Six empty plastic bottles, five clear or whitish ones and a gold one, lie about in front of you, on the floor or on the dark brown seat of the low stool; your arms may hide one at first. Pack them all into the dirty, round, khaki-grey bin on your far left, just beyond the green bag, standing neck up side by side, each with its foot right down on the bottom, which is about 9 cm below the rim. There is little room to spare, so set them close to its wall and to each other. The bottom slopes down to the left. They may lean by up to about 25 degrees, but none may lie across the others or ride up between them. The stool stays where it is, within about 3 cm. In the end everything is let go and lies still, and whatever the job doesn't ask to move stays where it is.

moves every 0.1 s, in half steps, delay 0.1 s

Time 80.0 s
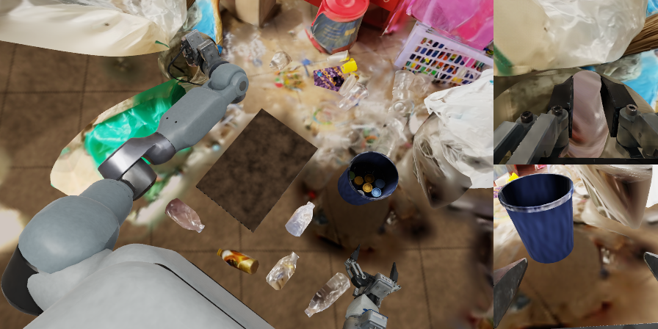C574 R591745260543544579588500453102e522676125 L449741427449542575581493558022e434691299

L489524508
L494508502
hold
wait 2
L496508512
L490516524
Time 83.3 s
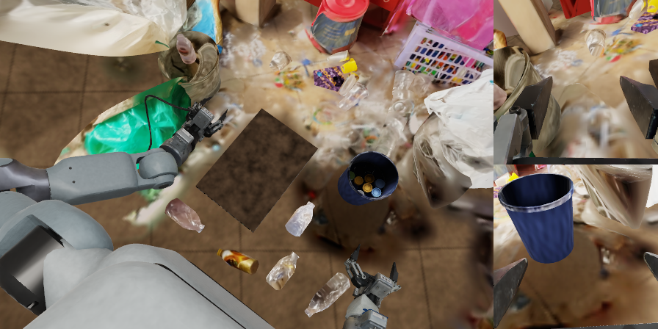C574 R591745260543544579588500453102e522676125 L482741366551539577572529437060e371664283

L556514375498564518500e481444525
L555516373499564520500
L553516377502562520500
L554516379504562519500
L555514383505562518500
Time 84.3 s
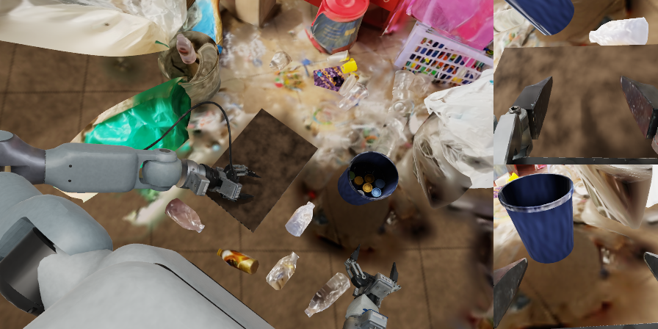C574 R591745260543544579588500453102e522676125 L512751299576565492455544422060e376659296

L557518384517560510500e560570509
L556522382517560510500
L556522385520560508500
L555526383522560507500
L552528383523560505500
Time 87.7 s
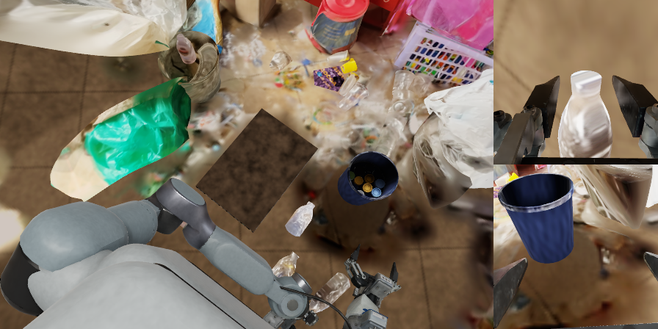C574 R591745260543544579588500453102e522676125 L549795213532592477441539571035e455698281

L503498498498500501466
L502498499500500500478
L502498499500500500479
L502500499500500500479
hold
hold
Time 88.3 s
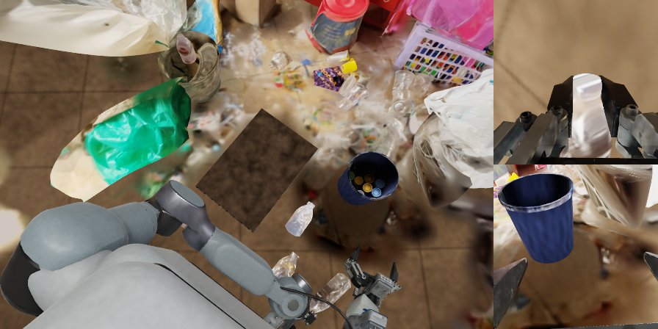C574 R591745260543544579588500453102e522676125 L550795213532592476441539571022e454698281

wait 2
L499480513490500493490
L498462526480500485490
L493436559468494479490
L492412572458488476490
L485404594459478477490
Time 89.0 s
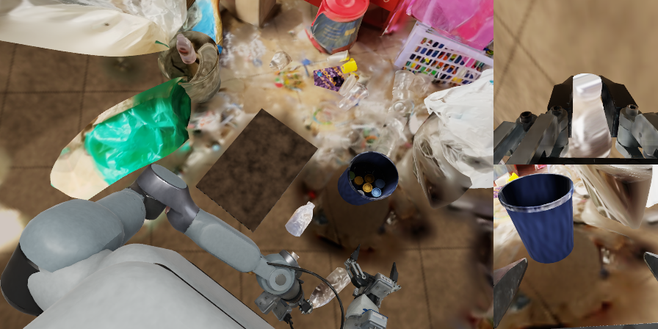C574 R591745260543544579588500453102e522676125 L548784221545579458445561557022e439694292

L482404599463472479490
L476408601468468483490
L468414601471466486490
L467416602475462486490
L465422606479460488490
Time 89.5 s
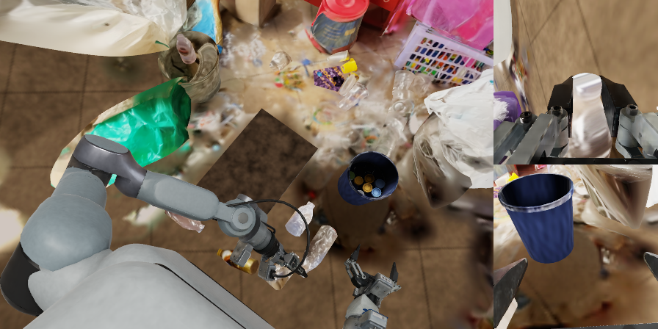C574 R591745260543544579588500453102e522676125 L541761248569558456445581520022e410681303

L461424604480460489490
L461426608481458491490
L459430608483456493490
L457432609484456492490
L456434607484456492490e428440482
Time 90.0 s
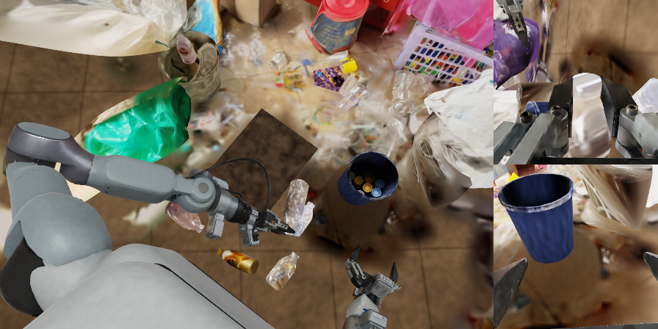C574 R591745260543544579588500453101e522676125 L531743277586545478451585484022e387666303

L454438611485454493490e436440482
L452438609484452492490
L451440611484452492490
L451446611483452490490
L451446611483452490490
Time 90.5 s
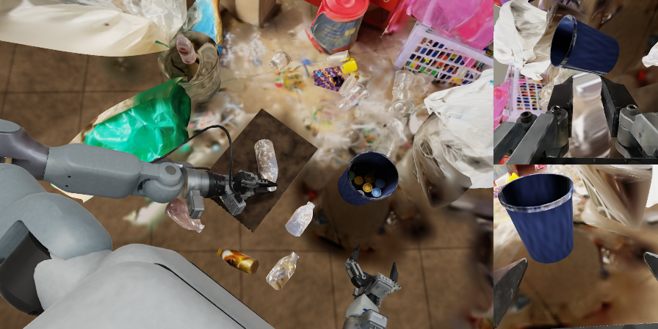C574 R591745260543544579588500453101e522676125 L519728307592538512472583452022e374651300

L449450612482450488490
L450448613484448484490
L448454613485448482490
L448456613485448479490
L446458614485446476490
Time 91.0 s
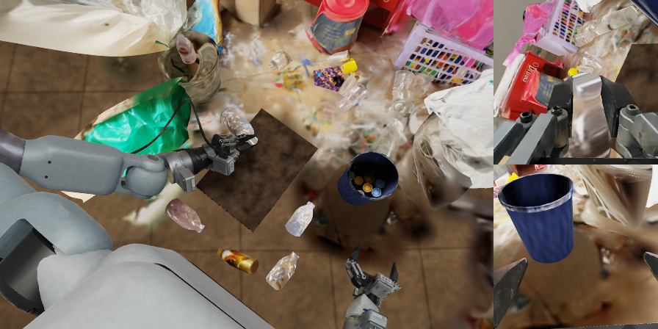C574 R591745260543544579588500453101e522676125 L505716338582529549513575435022e370643299

L447458616487446475490
L447462616489446471490
L445462620491444467490e505560469
L441470620493442463490e511582460
L439470622495440462490
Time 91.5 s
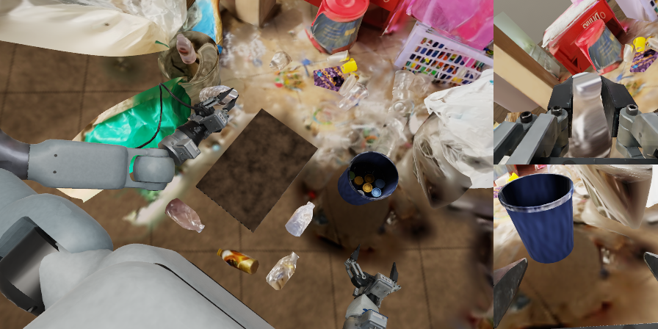C574 R591745260543544579588500453101e522676125 L492708365558518580559559444022e371650295

L438478624497442461490
L440476626499442457490
L438486624499446454490
L439490622500450451490
L443502606497460453490e570570485
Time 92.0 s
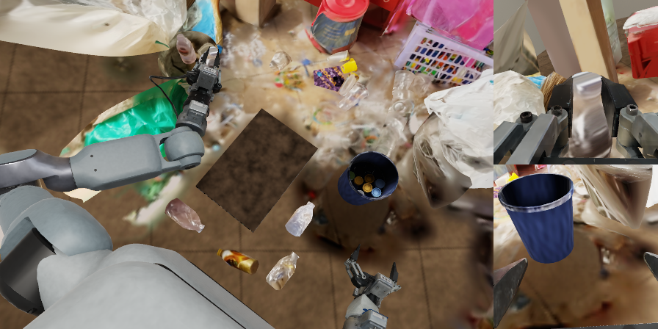C574 R591745260543544579588500453101e522676125 L476703398512507599597521486022e384675288

L453508592493472456490e558552488
L461514569491484463490
L468510555492492469490
L484504529496496483490
L493498510
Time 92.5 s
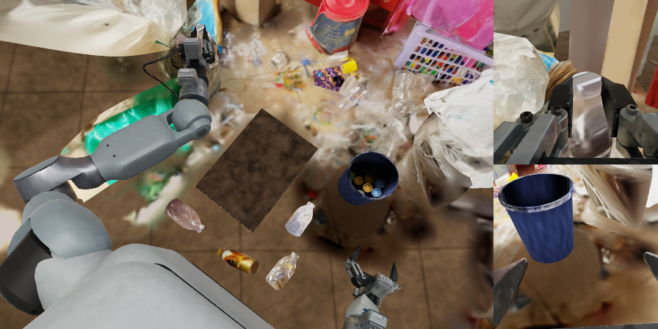C574 R591745260543544579588500453101e522676125 L468706414502512599600491499022e393684287

hold
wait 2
L491514519
L482530537
L475550547
L476560546
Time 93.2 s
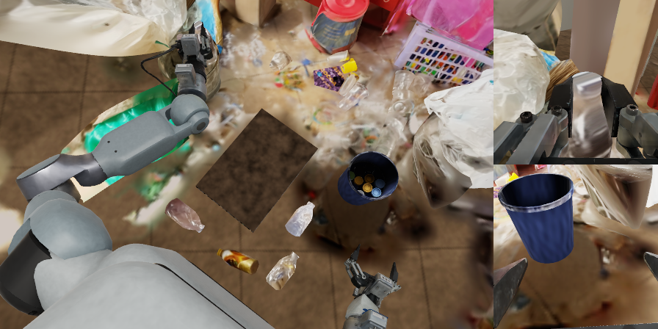C574 R591745260543544579588500453101e522676125 L465711420502511599599490500022e396685288

L480562541
L481560535
L483554532
L485550528
L487544524
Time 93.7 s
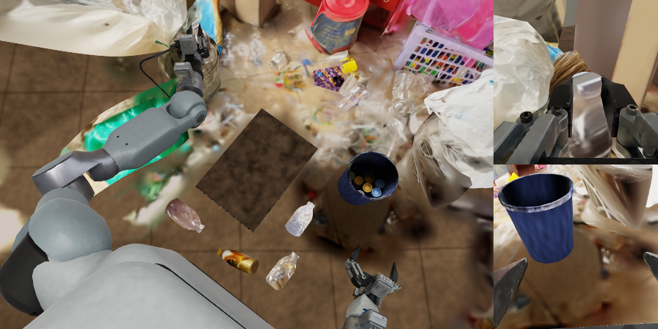C574 R591745260543544579588500453101e522676125 L462725429501512599599490500022e402687290

L488540521
L489536520
L491532519
L492528516
L492526513
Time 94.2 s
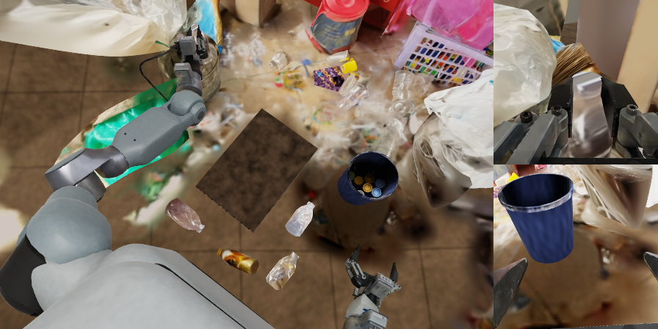C574 R591745260543544579588500453101e522676125 L460733434501512599599490500022e407688292

L495516506
L497506502
hold
Le505506494
L501500502501502502522
